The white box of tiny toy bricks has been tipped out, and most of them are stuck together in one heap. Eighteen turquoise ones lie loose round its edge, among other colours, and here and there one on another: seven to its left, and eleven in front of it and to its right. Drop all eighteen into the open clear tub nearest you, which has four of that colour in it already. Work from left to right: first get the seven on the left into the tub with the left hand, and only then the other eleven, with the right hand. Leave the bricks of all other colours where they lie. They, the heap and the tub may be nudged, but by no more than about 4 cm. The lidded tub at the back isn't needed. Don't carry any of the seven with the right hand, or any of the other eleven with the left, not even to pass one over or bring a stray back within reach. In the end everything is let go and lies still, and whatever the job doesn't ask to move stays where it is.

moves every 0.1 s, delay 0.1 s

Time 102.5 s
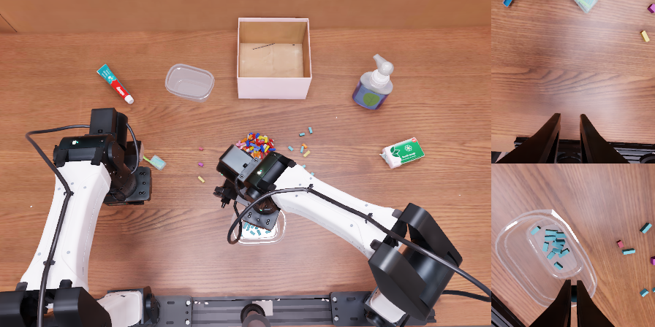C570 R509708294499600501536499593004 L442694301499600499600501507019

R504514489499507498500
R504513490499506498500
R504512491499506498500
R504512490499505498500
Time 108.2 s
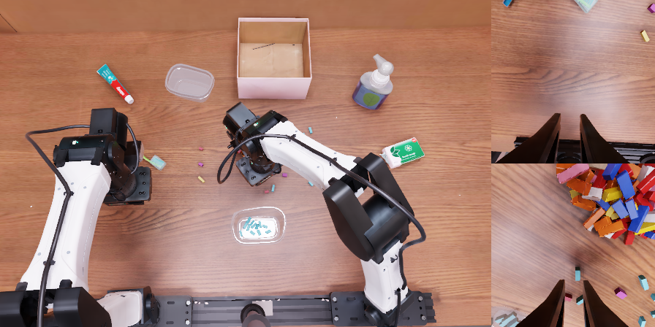C570 R508720321500600501581499558015 L442694301499600499600501507019

R503513495497501497500
R503513494497500497500
R502510495497500498500
R502508495497500498500
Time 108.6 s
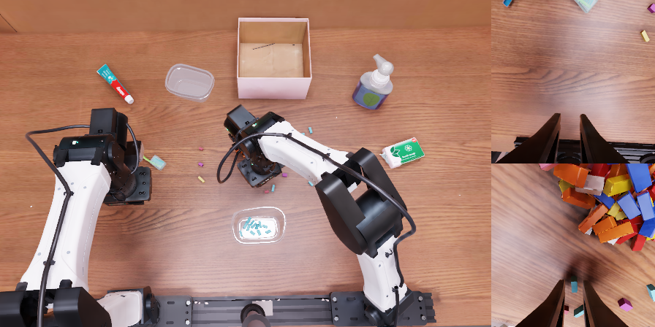C570 R509724320503600498582499557015 L442694301499600499600501507019

R502505496498500499495
R501504496499500499495
R502504496499500499495
R502504496499500499495
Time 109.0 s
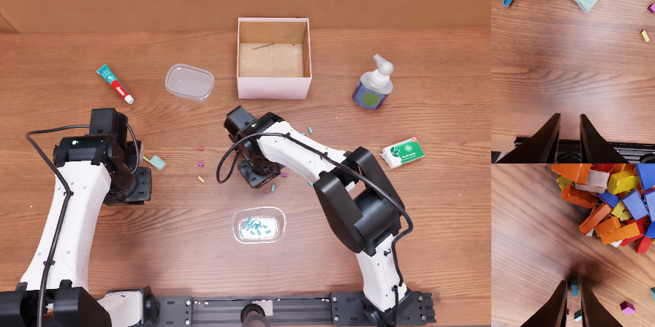C570 R509725320503600498582499557010 L442694301499600499600501507019

R502504496
R502504496
R502504496
R502504496
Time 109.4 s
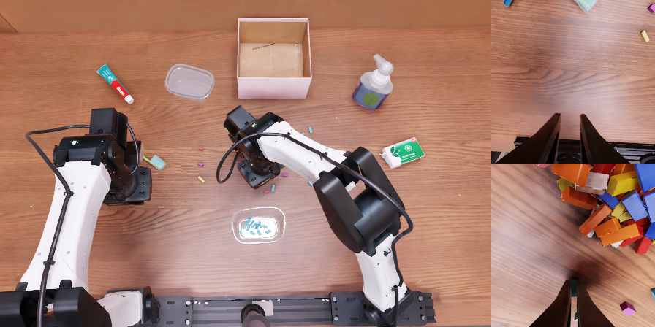C570 R509725320503600498582499557004 L442694301499600499600501507019

R502504496
R501497498500499500500
R500491499501500501500
R500483500503500502500
R500475500504500503500
R501465498504500504500
R501455498506500505500
R499459500506499505500
R499468502505499504500
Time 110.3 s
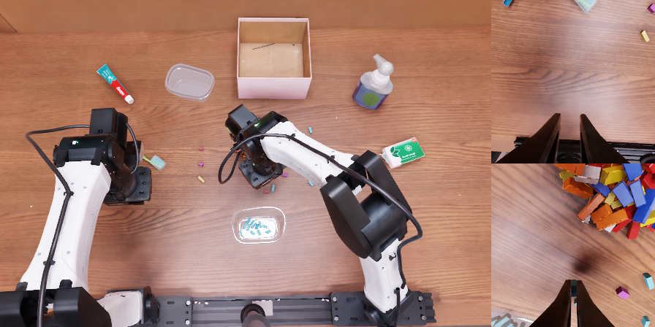C570 R509720319502600499582499557004 L442694301499600499600501507019

R499480501503499502500
R499483501503499502500
R498483502503499502500
R499483502503500502500
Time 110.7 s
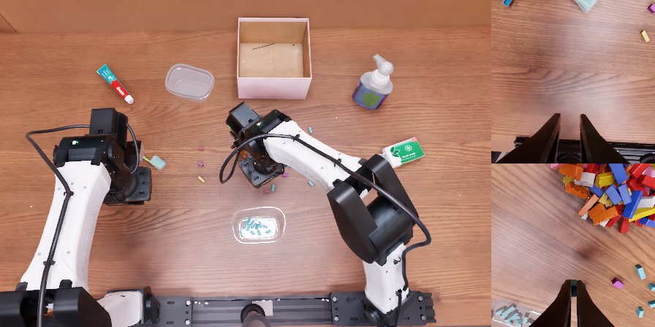C570 R509718319501600500582499557004 L442694301499600499600501507019

R498483502503500503500
R497486503503499503500
R498492502
R499498501
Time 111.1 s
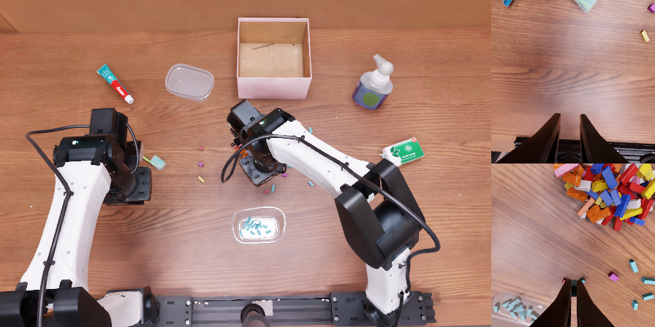C570 R509714320499600503582499557004 L442694301499600499600501507019

hold
hold
hold
hold
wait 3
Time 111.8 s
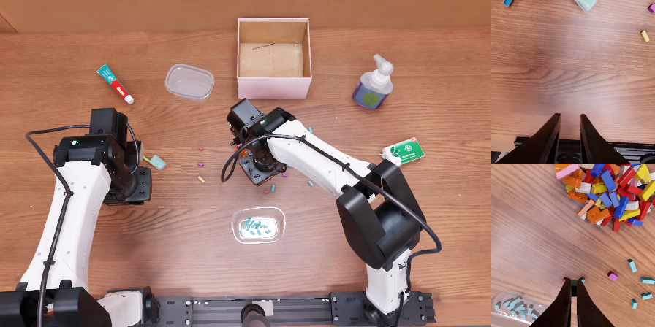C570 R509713320499600503582499557004 L442694301499600499600501507019

hold
R500492490499506499500
R500482480499512499500
R499478470500516500500
R497476462501517501500
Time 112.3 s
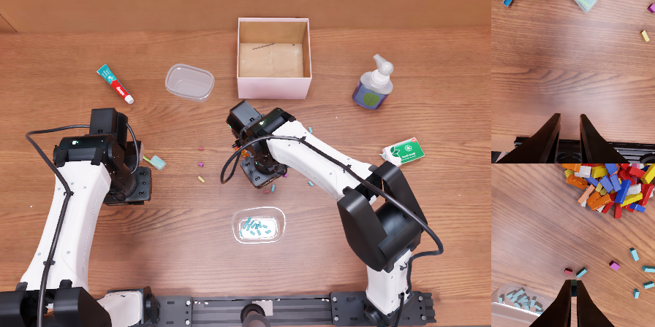C570 R509711316501600501584499554004 L442694301499600499600501507019

R501484460499516500500
R503497458498517498500
R504506458497517498500
R505509459497516498500
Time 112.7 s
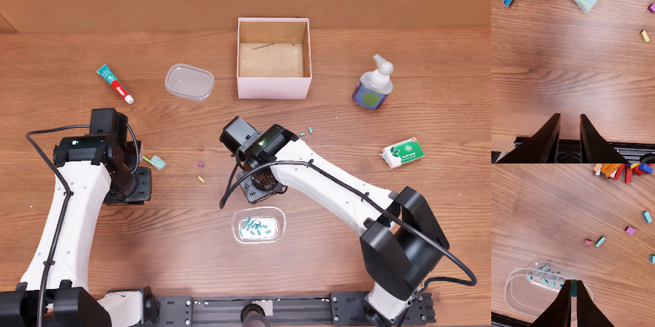C570 R508704305500600502590500543004 L442694301499600499600501507019

R505507472498513498500
R503510480499512499500
R502514484500511499500
R503517483499510499500
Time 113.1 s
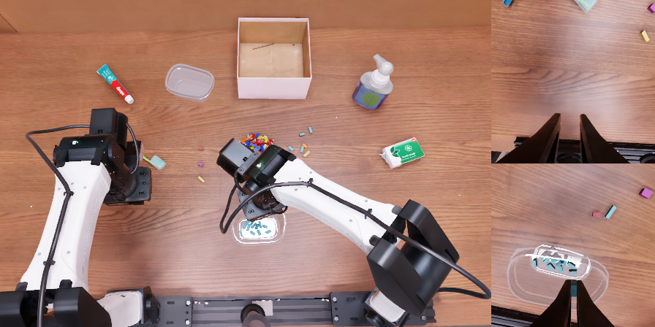C570 R508706297501600500594499534004 L442694301499600499600501507019

R503515485499509499500
R504512487499508499500
R503510488500507499500
R503510489500506500500
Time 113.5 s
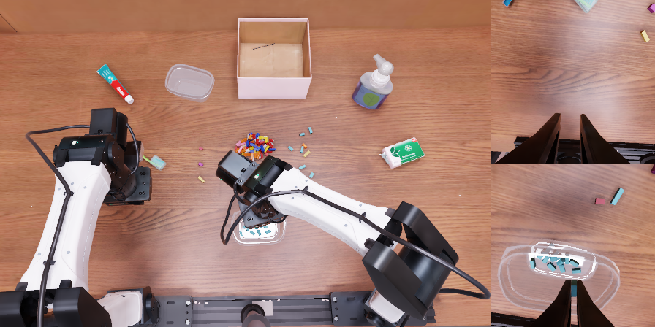C570 R508710293503600499596498528004 L442694301499600499600501507019

R503510489500506500500
R504510489499505499500
R503508491499505499500
R503507493500504499510
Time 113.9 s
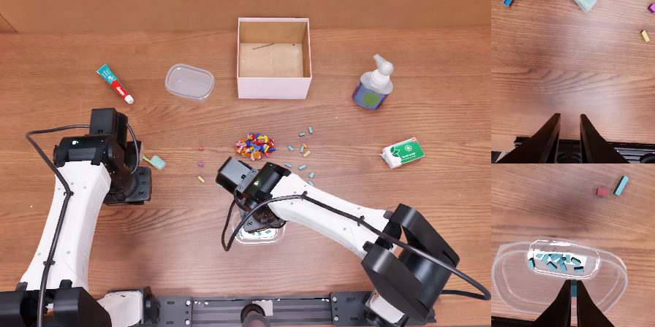C570 R508712291502600499597498525004 L442694301499600499600501507019

R503506494500503499510
R504506494499502499505
R504505495
R504505495
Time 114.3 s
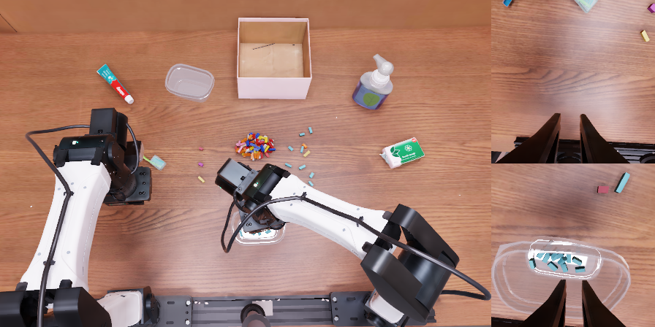C570 R508712291503600499597498523013 L442694301499600499600501507019

R503504496
R501502497
hold
hold
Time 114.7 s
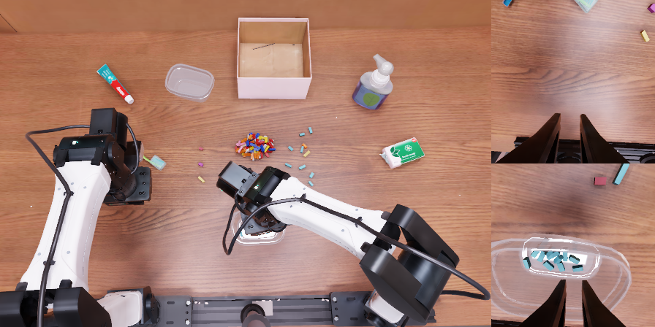C570 R509714290504600499597497522013 L442694301499600499600501507019

hold
hold
hold
R500490503500506500500
R501479506500511500500
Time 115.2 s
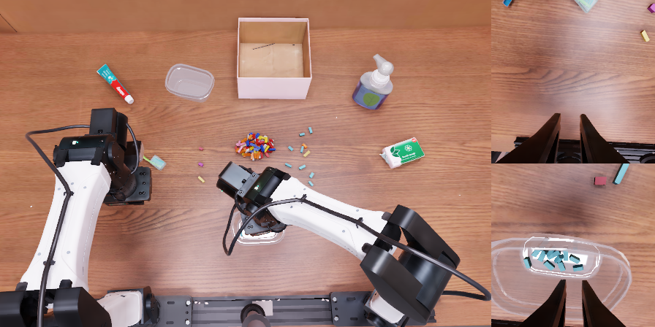C570 R509713290503600499598497521013 L442694301499600499600501507019

R502473520501515501500
R500470535502517503500
R501478534502514502500
R503495534501512501500
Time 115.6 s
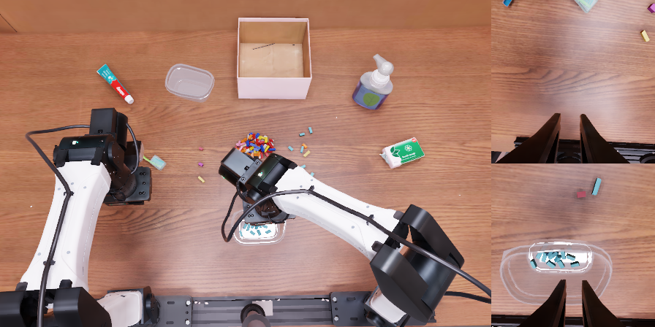C570 R510706295503600499600497508013 L442694301499600499600501507019

R505512534500511499500
R508521535498511498500
R505518528498508498500
R503516523500507500500
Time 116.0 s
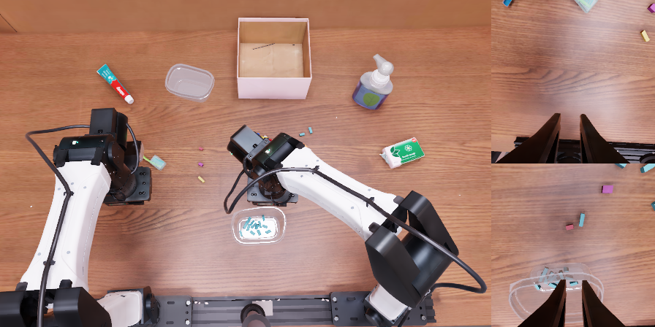C570 R512708304502600499600498497013 L442694301499600499600501507019

R500516521501506501500
R502518518501507500500
R505521513499506499500
R506520510498505498500
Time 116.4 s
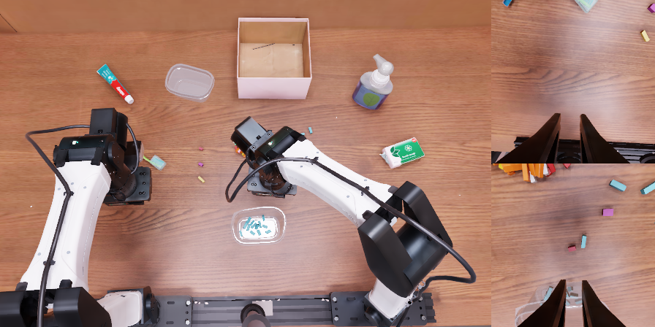C570 R511710310499600503600502491013 L442694301499600499600501507019

R509520507497505497500
R509520506497504498500
R508520506498504498500
R508520506497504498500
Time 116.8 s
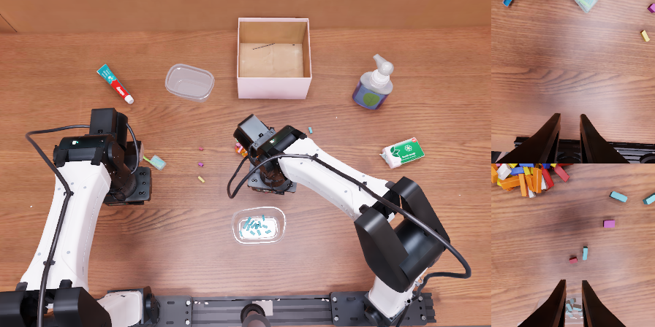C570 R511713313497600505599503488013 L442694301499600499600501507019

R508519505497504497500
R508517503496503497500
R507515501496502497500
R506513500497502497500
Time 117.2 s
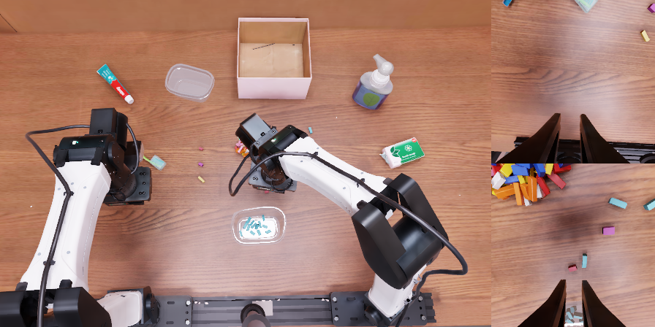C570 R512714314497600505599504486013 L442694301499600499600501507019

R506513500497502497500
R506513500497502497500
R506511501497501498500
R504506501
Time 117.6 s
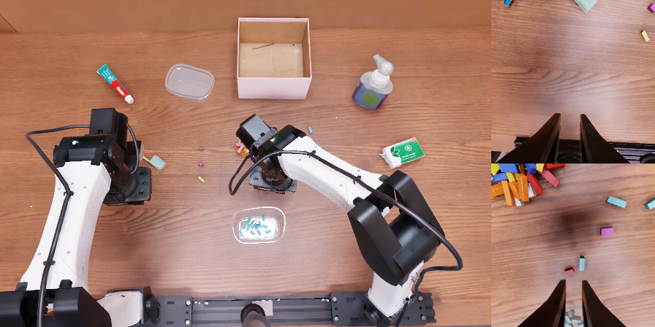C570 R513717314499600503599502484013 L442694301499600499600501507019

R501502500
hold
hold
R500507502500500500500
R501513505
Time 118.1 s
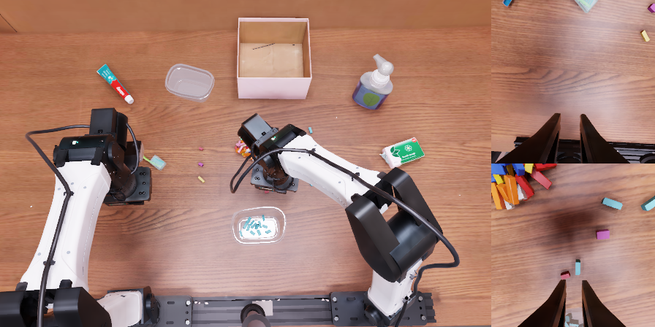C570 R514718315499600502599501483013 L442694301499600499600501507019

R503516502498500498500
R505515498496500497500
R504512497496499497500
R503510497497499497500
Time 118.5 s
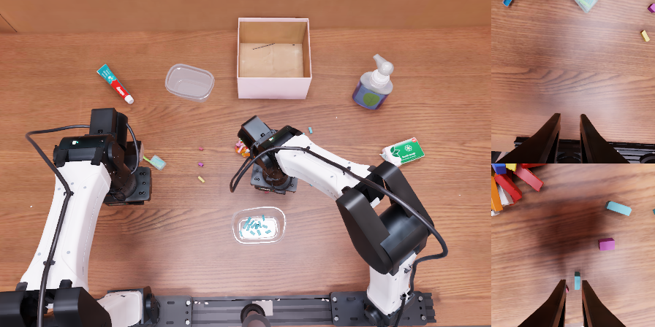C570 R514723315501600500598499483013 L442694301499600499600501507019

R502507498498499498500
R502505499
R501502500499499499495
R501502500499499499495
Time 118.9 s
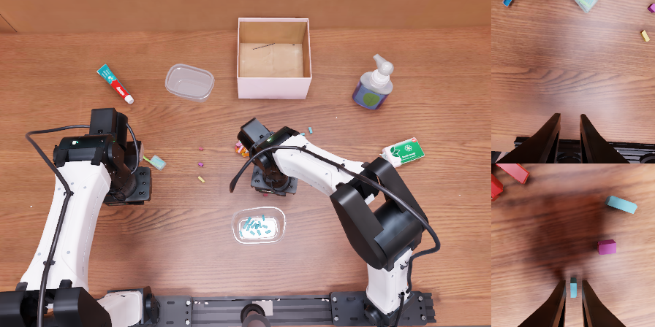C570 R515725314503600498598497483012 L442694301499600499600501507019

R502502500499499499495
R502502500
R502502500
R502502500
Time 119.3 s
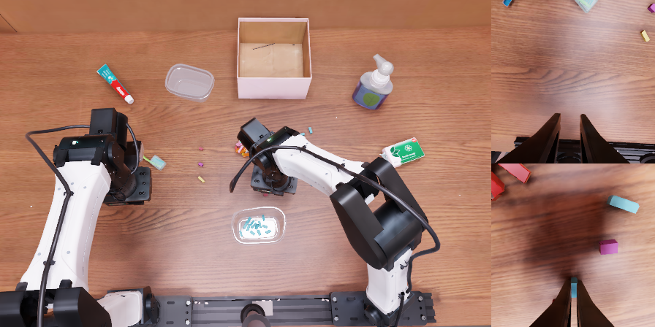C570 R514725314502600498598497483004 L442694301499600499600501507019

R502502500
R501502501
R500495503501500500500
R498489505503500502500
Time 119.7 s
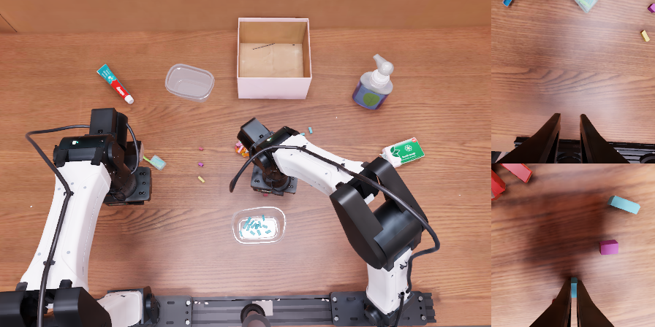C570 R514725314502600498599497484004 L442694301499600499600501507019

R498481505505501503500
R498474505506501504500
R499463503507501505500
R500453501508501505500
R498458502508500505500
R497469503507500505500
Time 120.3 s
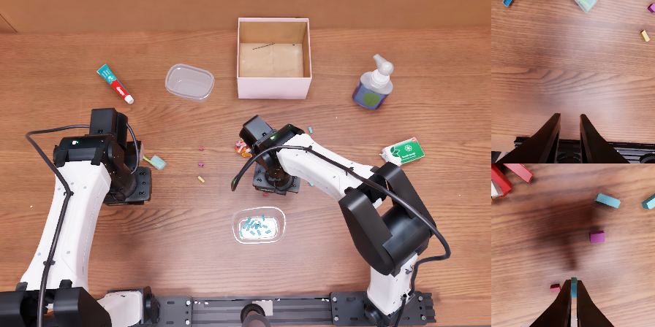C570 R515720314502600499599498483004 L442694301499600499600501507019

R497479504505500504500
R497481503505500503500
R497481503505500503500
R497481503505500503500
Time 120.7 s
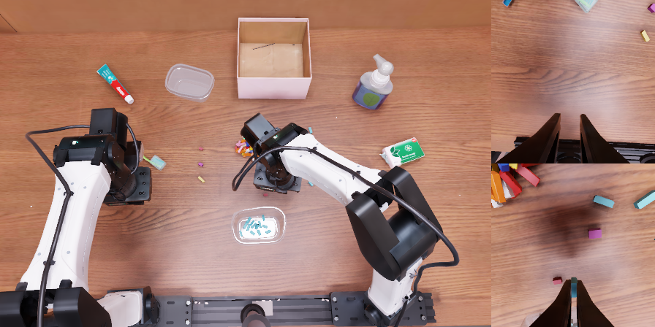C570 R515718314501600500599499483004 L442694301499600499600501507019

R497483503505500503500
R497488502503500502500
R499495501
hold
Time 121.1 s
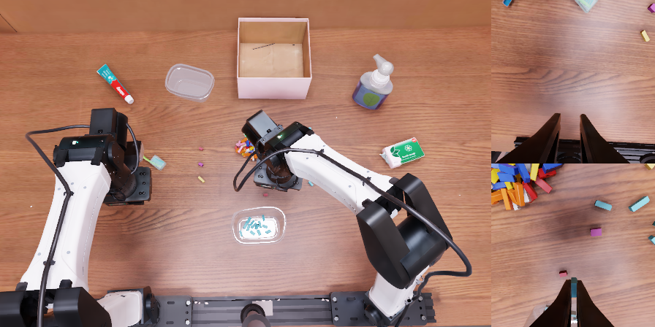C570 R515713315498600503599503483004 L442694301499600499600501507019

hold
hold
R496488490500492499500
R493476478499484498500
R487475469500480499500
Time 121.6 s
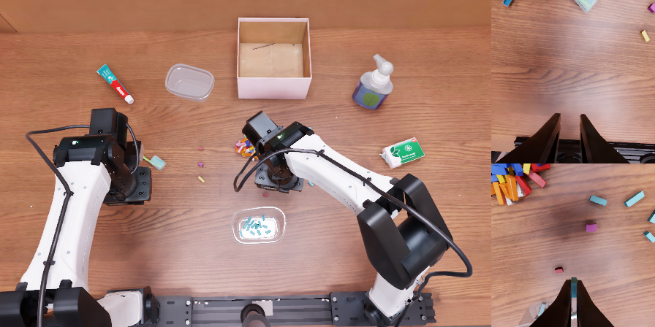C570 R516712312500600501599500486004 L442694301499600499600501507019

R481479467502480501500
R484488465501482500500
R492496470499487498500
R498509475497489497500
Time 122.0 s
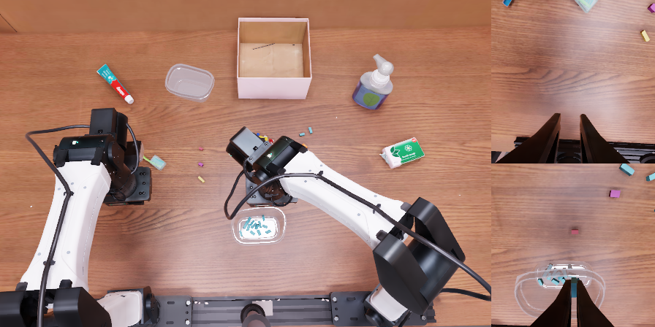C570 R510704302499600503600501506004 L442694301499600499600501507019

R501517479497491497500
R501520480497491497500
R499518483498491498500
R499515486499492499500
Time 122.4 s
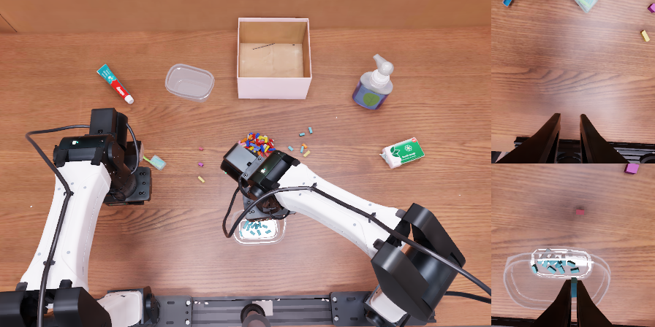C570 R510707295501600501599498514004 L442694301499600499600501507019

R500514488499494499500
R500512489499494499500
R500511490499495499500
R500511490498495499500
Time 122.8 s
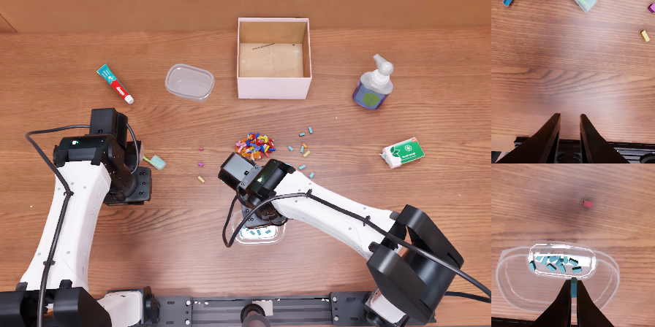C570 R509710293502600500598498519004 L442694301499600499600501507019

R500512490498495499500
R500510491498495499512
R501509492498496499512
R501508493498497499507
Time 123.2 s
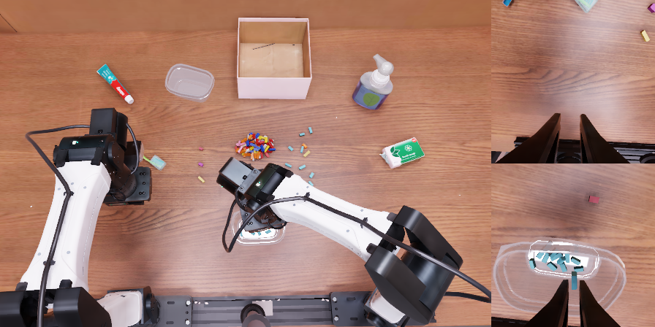C570 R508711291502600500597498522012 L442694301499600499600501507019

R502508494498498499500
R501508494
R501508494
R501506495
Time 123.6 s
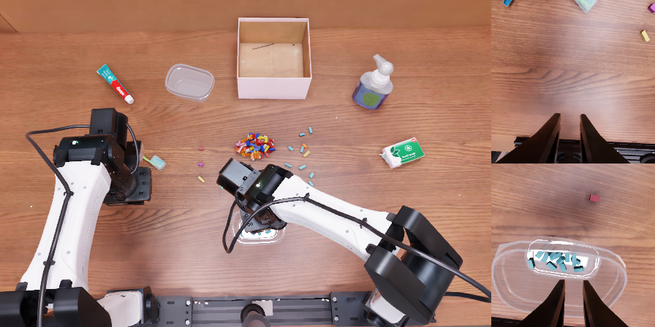C570 R509712291502600500597498523015 L442694301499600499600501507019

R501505496
R500504498
R500503498
R499502498
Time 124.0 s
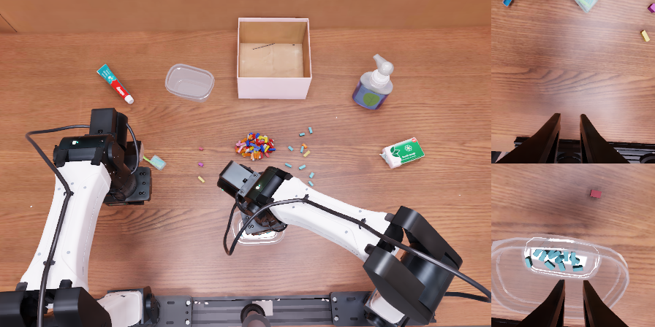C570 R509713290502600500597498524015 L442694301499600499600501507019

R500502499
R500502499
R500502499
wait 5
R501491503500492500500
R502483506500484500500
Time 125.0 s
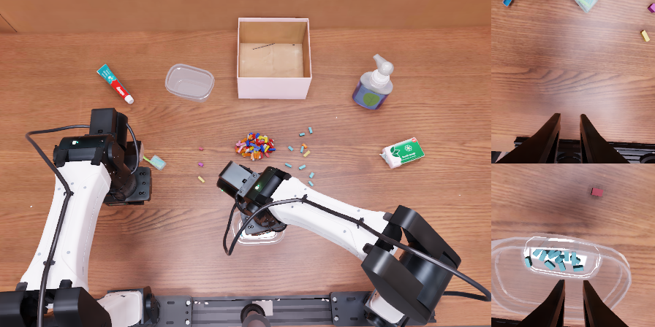C570 R509713290503600499597498525015 L442694300499600499600501507019

R505474520501478500500
R505468534502474503500
R508474546503475503500
R512484547502474502500
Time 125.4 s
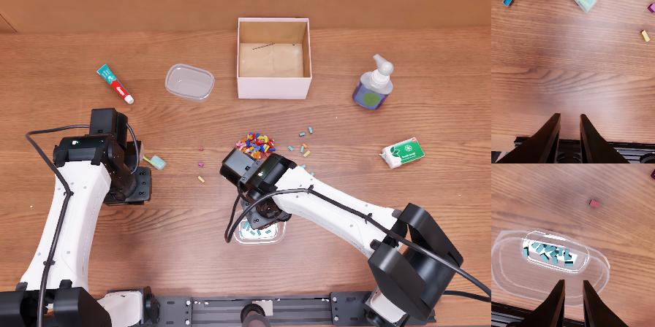C570 R511707295503600498590498543015 L442694300499600499600501507019

R511492539501477501500
R513498538501477500500
R513500540502477501500
R512501537502479501500
